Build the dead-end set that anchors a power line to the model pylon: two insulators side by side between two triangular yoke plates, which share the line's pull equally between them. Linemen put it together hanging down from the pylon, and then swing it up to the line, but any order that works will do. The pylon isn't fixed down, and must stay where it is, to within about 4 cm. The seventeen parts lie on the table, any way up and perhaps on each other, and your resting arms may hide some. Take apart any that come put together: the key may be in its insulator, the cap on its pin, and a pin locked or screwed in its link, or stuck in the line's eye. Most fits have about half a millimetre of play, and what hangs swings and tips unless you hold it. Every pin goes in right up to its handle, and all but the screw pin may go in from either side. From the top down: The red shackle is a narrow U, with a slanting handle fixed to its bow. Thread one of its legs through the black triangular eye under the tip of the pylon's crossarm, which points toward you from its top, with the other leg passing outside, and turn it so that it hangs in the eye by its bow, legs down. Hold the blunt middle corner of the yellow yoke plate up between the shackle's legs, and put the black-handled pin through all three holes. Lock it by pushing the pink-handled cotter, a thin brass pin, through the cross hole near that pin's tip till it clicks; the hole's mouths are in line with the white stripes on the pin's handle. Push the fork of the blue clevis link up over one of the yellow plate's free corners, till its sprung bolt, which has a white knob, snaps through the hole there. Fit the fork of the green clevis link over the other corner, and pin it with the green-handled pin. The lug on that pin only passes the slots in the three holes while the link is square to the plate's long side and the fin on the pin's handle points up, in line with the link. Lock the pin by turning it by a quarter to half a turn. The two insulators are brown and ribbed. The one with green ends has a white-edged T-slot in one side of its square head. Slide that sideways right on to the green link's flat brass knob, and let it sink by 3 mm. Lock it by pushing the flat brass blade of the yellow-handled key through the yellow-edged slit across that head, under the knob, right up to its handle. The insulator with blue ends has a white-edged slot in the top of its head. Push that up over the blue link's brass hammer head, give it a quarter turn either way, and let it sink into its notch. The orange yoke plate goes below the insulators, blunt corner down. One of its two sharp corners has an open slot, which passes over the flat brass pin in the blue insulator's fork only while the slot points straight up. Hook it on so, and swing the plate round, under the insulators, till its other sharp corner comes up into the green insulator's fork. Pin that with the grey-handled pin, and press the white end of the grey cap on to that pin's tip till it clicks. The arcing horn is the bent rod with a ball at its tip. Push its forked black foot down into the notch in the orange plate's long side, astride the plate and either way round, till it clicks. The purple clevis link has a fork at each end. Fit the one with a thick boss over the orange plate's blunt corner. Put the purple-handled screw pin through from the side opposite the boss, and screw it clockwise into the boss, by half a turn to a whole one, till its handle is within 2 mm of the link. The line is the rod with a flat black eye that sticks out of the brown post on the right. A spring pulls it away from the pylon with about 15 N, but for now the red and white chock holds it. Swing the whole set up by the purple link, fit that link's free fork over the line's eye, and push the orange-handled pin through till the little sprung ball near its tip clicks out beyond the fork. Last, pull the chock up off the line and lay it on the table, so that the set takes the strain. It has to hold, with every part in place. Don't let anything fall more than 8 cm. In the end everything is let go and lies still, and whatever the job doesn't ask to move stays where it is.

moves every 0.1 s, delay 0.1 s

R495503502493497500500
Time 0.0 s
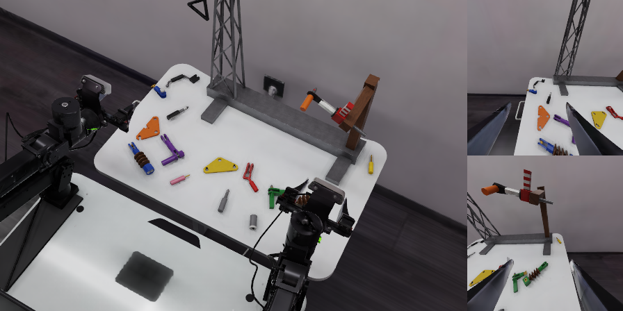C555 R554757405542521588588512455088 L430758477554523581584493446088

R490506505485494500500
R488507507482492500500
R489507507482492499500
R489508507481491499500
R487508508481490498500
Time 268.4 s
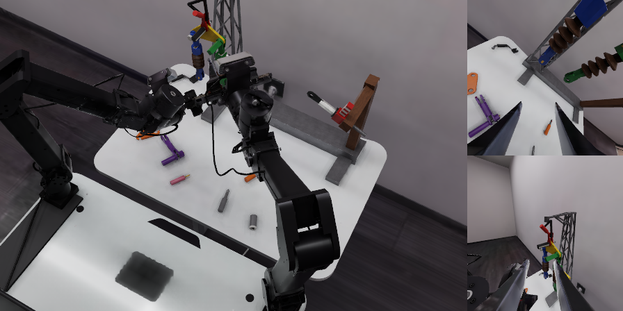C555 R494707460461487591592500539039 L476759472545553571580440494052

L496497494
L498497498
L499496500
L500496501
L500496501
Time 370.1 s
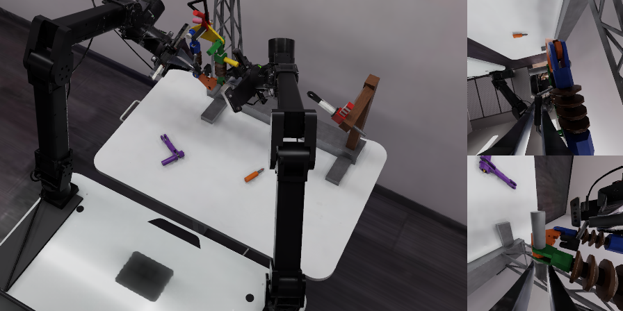C555 R495754495426549546458413525018 L480740483584538462548478585012

hold
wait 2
L500503500502501501490
L499506500503502502490
L499507500503501502490
L498506500502500502490
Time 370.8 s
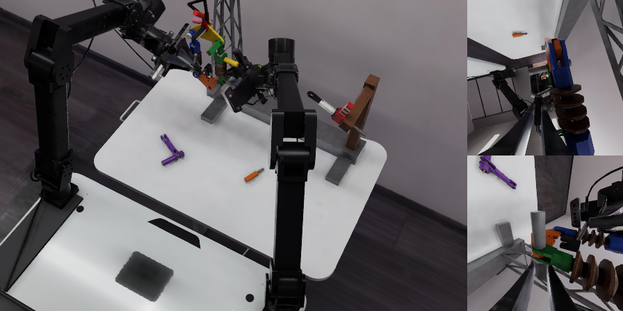C555 R495754495426549546458413525018 L480740483584538461549477584011

L499504500
L499503500
L499503500
L499502500
hold
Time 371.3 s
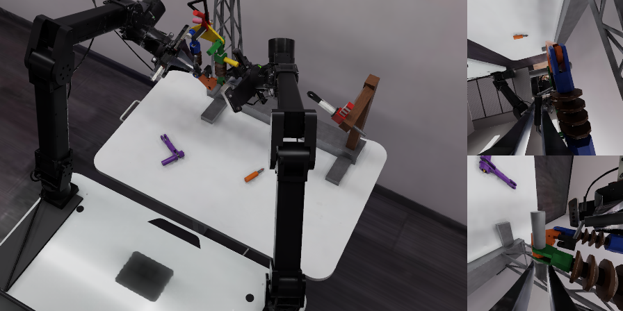C555 R495754495426549546458413525018 L480741483584539462549477584012

hold
hold
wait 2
L500501500
L500501499
L500502499
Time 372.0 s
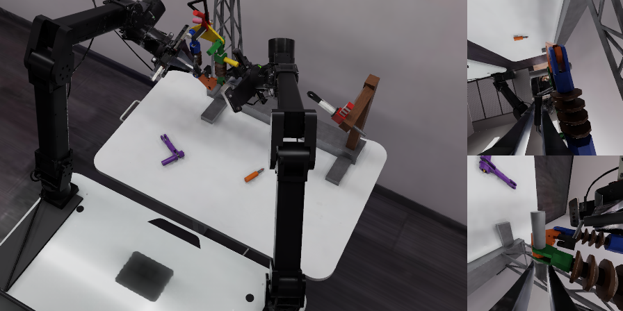C555 R495754495426549546458413525018 L480741483583540462549477584012

L500503500
L500504500
L501504500
L501504501
L501504501
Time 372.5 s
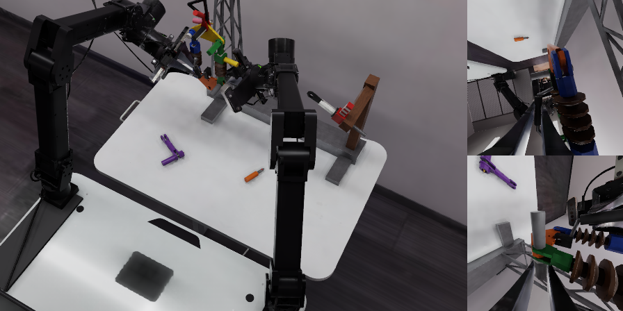C555 R495754495426549546458413525018 L480743483583540462549476584012

L500504500
L500505500
L500504501
L501502501
L501502501
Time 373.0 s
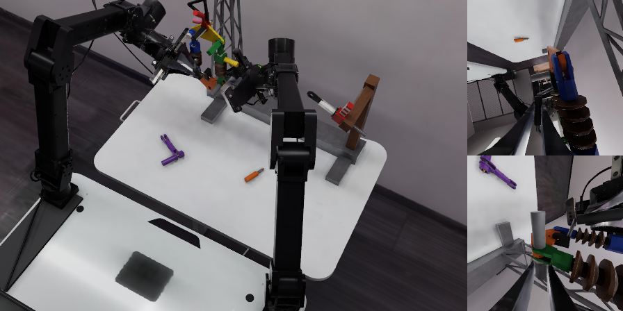C555 R495754495426549546458413525018 L480743483583540462549476584012

L500502501
L500502501
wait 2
L500503500
L500505500
L501506500500500501490
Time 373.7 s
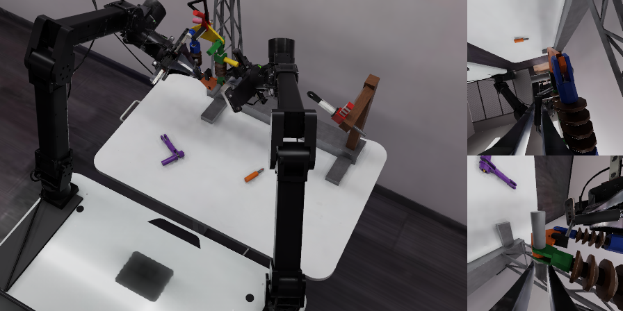C555 R495754495426549546458413525018 L480744483583540462549476584012

L501506501
L501507500
L500509500
L500509499
L500506499
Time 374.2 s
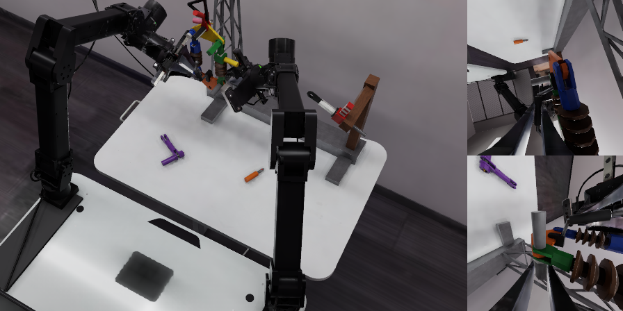C555 R495754495426549546458413525018 L480746483584540462549476583012

L500503500
hold
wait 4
R499499500499500500515 L500501500500500501515
R499500500499500500515 L500501500500500501515
R500500499500500500513 L500501500500500501512
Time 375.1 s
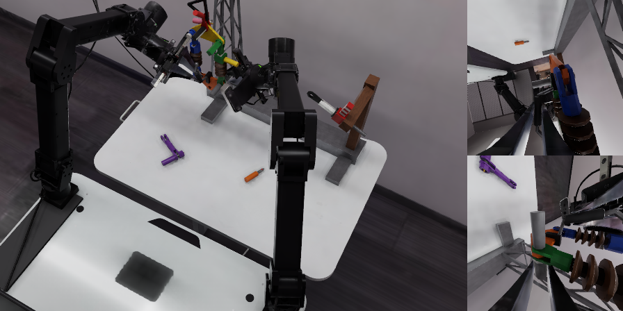C555 R495753495426549546458413525024 L480747483583541462550476584018

R501502499 L500497499
L500497499
L500497499
L501497500
R508495496 L488491505
R514490491 L476485511
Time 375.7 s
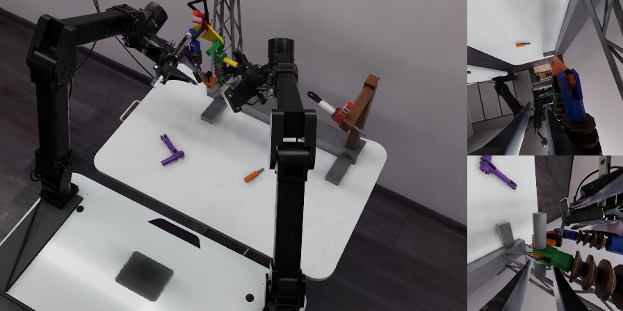C555 R495754495426549546458413526031 L480748483583542462550477584025

R512490491 L478488509
R513487490 L486508500502502504506
R514488488 L493524492505504508506
R512488487501504497500 L490536492508505512500
R510489489503510493500 L488541492510505514500
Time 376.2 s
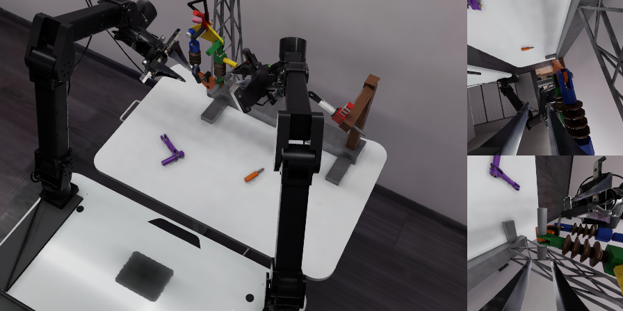C555 R502750491427549547458413526031 L473749484579547462553477582030

R505491494504511492500 L490533494509505512500
R505494497504512493500 L490533494509505512500
R507498496504515493500 L488535493510505513500
R507499497503513494500 L489532494508504512500
R506498498504514494500 L488530495509505513500
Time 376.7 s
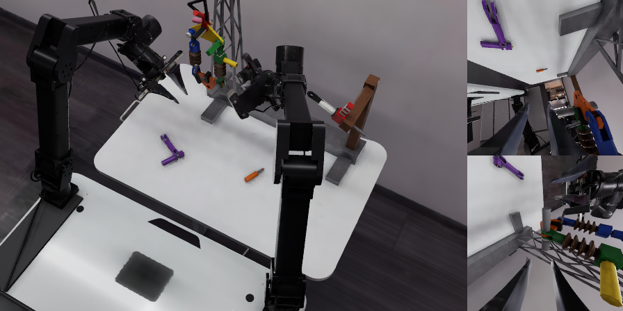C555 R504747486443555562453417531031 L467767480564568463564480574030

R508502498505516494500 L487533494510505514500
R507502498504514495500 L488528495508504512500
R507504499504515495500 L488528496509505513500
R508507498505518495500 L486531496510506516500
R506513498506521495500 L483535494510508519500
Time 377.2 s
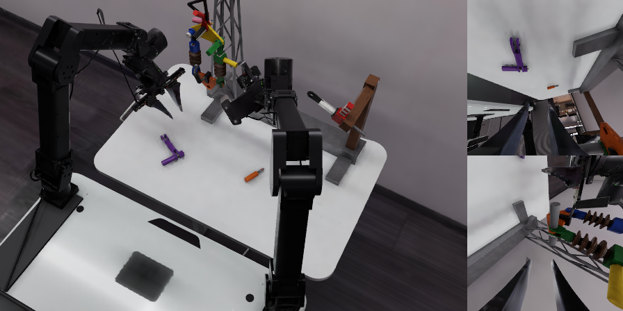C555 R506750484461556573453419536031 L463778477548581467572484567030

R506515499507522495500 L482535495510508520500
R505516500508523495500 L481533496510509520500
R504516500508523496500 L481529497510510520500
R500517500510522496500 L487518500506506513500
R499521499510522496500 L492509501503503506500
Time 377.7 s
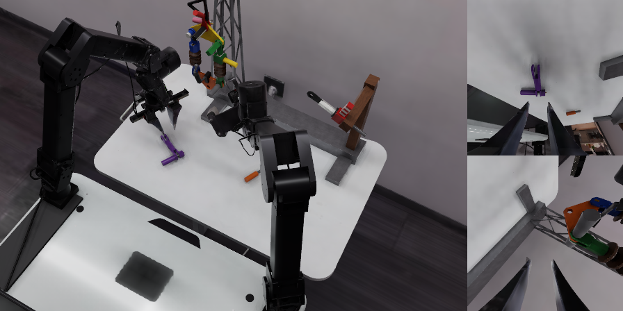C555 R506760481490551585458420543031 L456792474520595474583498556030

R496519498511521497500 L495503501
R495514497513521498500 L496503501
R493509495515520499500 L495503501
R492506493516519499500 L496502501
R492500491517518501500 L497502501
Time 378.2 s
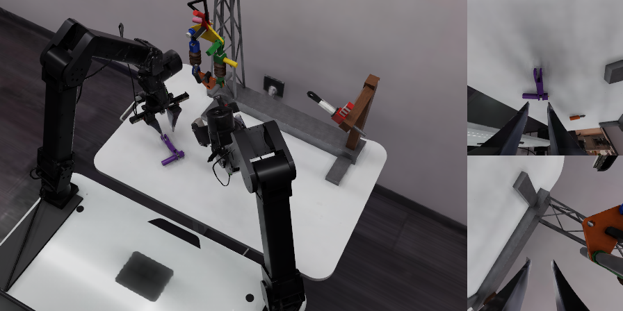C555 R501769479517536592465415540031 L456793474517595475584499554030

R492496488518518502500 L498501500
R494491486519517505500
R495489484518516506500
R498487483517515507500
R499488484515513507500
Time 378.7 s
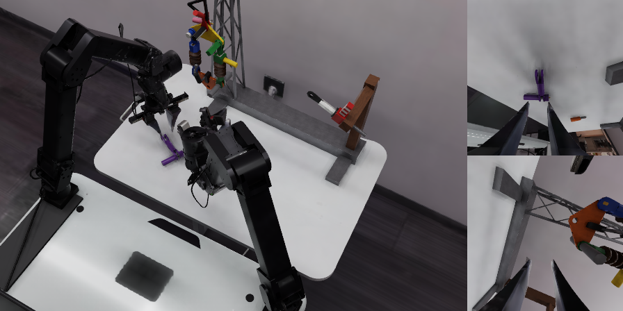C555 R496768473536514592476406524031 L455793474516596476584499554030

R500489486512510507500
R502490489510508506500
R503492490508507505500
R503495491506507504500
R502496491505506504500
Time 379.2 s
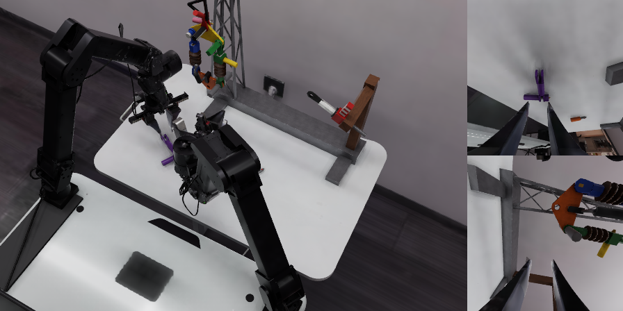C555 R495764468546502589486402510031 L455793474516596476584499554030

R501496491505505504500
R501496491505505504500
R502498494503504503500
R503500496501503501500
R503501497
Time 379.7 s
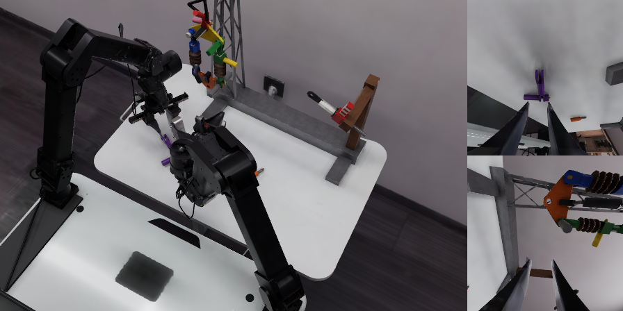C555 R495762465550499587490401505031 L455793474516596476584499554030

R503500498
R503500498
R502501498
R502501498
hold
hold
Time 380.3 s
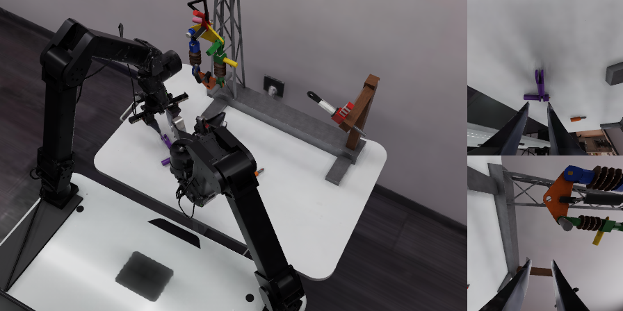C555 R495762465551499586491401504031 L455793474516596476584499554030

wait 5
R500500500512500519500 L501511500500499500500
R500500500520500534500 L501520499501498501500
R500499500520500533500 L502520500
R500499500518500530500 L503516501
R500498500517500527500 L504514501
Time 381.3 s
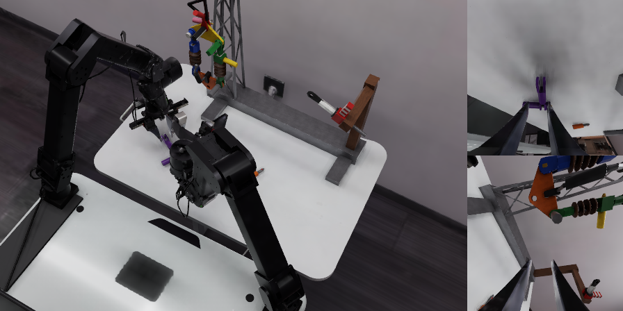C555 R496763464552499585522403486031 L454799473515596476584500555030

R500498501515500525500 L502513499
R500498501513500521500 L503511500
R499498500511499517500 L503509500
R500497500509499514500 L502508500
R500498501514499523500 L502507499
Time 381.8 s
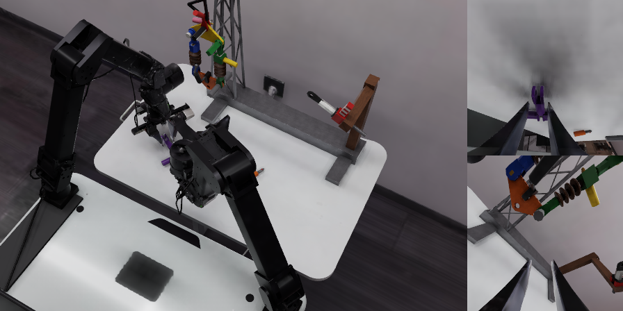C555 R497764463553499585552421467031 L455805473516596477584500555030

R499498501520499533500 L502508499
R499498501522499536500 L502507499
R499497501526499543500 L502505500
R499497501530499550500 L502502500
R500497501522499536500 L502501500500499500469
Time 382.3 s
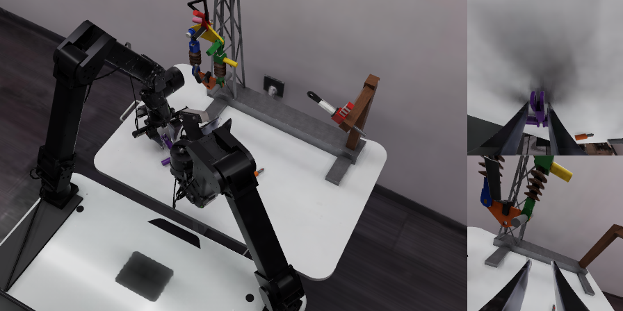C555 R497766463553500585580467450031 L455807473516596477584500555030

R500497501511500517500 L502501501500499500469
R500497501503500505500 L500502500500499500482
R500497501 L500502499500499500485
R500498501 L499501499500499500485
R500497501 L499501499500500500485
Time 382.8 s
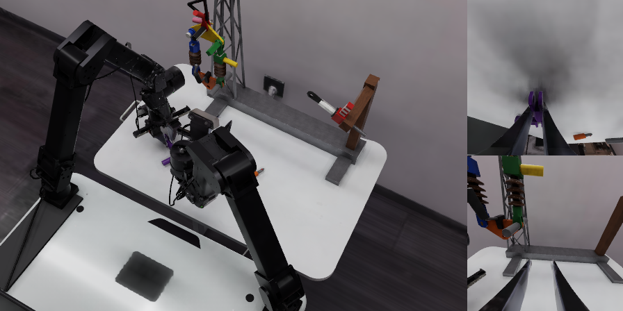C555 R497766463553500585585493447031 L456807473516596477583499556015

R500497501
R500498501
hold
hold
hold
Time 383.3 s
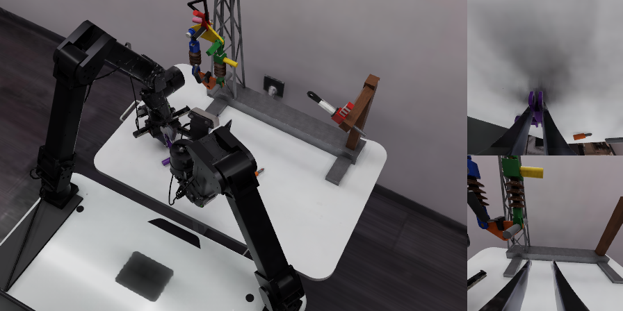C555 R497766463553500585584493447031 L456807473517596477583499556015

R500500500512499519500 L498487501
R500500500523499538500 L497474502
R500499500531499550500 L497463503
R500500500533499554500 L499459506
R500500500533499554500 L507472506494498495490
R499501500533499554500 L515484506488495491490
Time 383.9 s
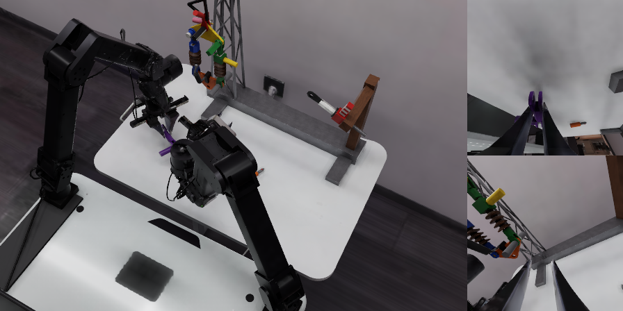C555 R496767464553501585567560457031 L455796474516596477583500556015

R499501500533499554500 L521491507484493487490
R499501500533499554500 L522490507483493486490
R499502500532499554500 L522488509483492485490
R499502500532499554500 L522486510484492484490
R499503500532499553500 L521485512484492484490
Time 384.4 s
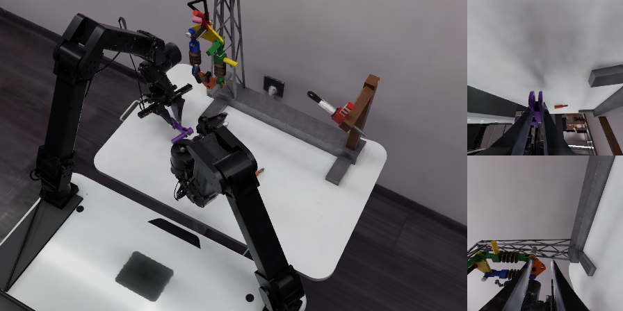C555 R494766466553501585495600502031 L463793479535584460575500566015

R499502500533499553500 L520483514484491483490
R499502500533499554500 L519482516485491483490
R500503500532498553500 L517481517485490483490
R499504500532498553500 L516480520486490483490
R499504500532499553500 L514480521486490482490
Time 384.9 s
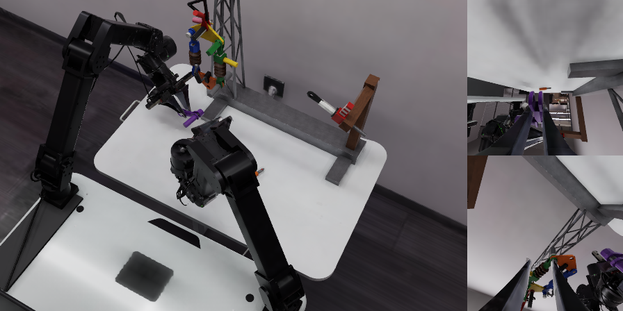C555 R492764466552501586427552544031 L470788488558565450565501576015

R487507508521499535496 L512479524486489482490
R475510516509499516500 L511478525486489482490
R479511512501499503500 L508482516491492487490
R480512512 L505485506496496492490
R476512516 L505488501498499495490
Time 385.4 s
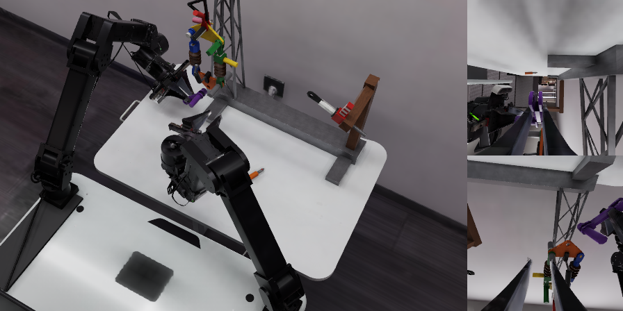C555 R485764472551500586414508551028 L473784497575544451553504585015

R480510511 L505489501499499495490
R481511510 L504489501499499495490
R482511512 L504490501499499496490
R480511512 L503492501499499497490
R487509506 L502494501
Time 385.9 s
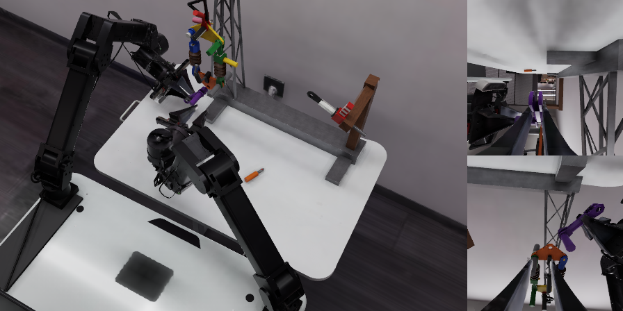C555 R476767478551500586414508551028 L474783497577541451553503585015

R490508505 L501496501
R491508505 L501497501
R489508505 L500498501
R490507504
R492507504
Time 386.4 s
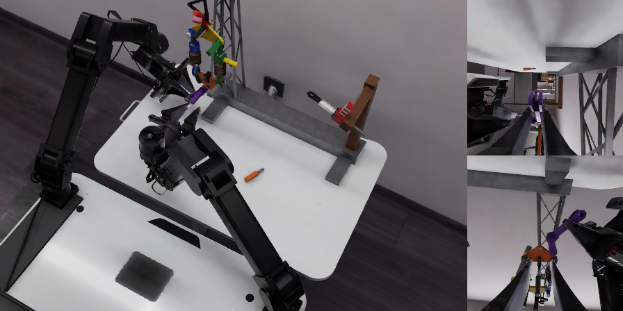C555 R471769481551500586414508551028 L474782498577540451552503585015

R493507503
R493507503
R492507503
R494506502
R497506500
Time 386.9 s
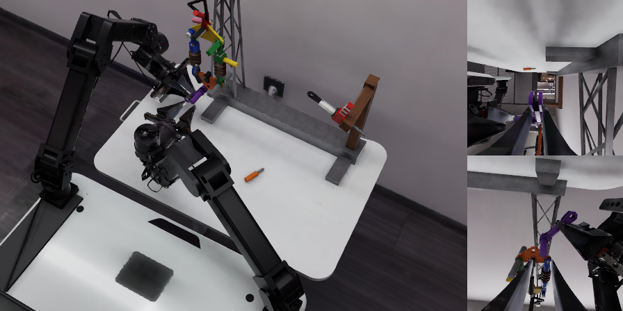C555 R468770483551500586414508551028 L474782498577540451552503585015

R499505499
R499505499
R499505499
R499505499
R499504499
hold
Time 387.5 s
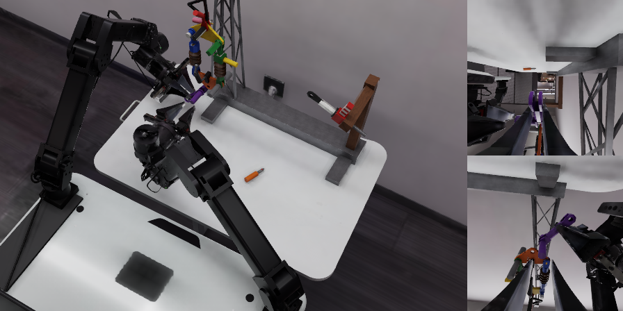C555 R468771483551500586414510551028 L474782498577540451552503585015

hold
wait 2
R503499506498501499500
R506499510497501498500
R506499509497501498500
R507499509
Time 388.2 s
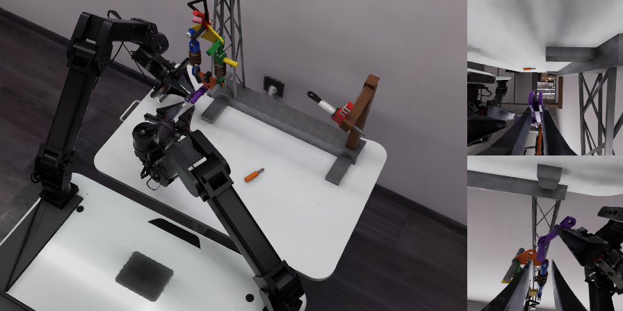C555 R469772485552502585415514551028 L474782498577540451552503585015

R505498508
R504498508
R504498508
R504499509
R504500509
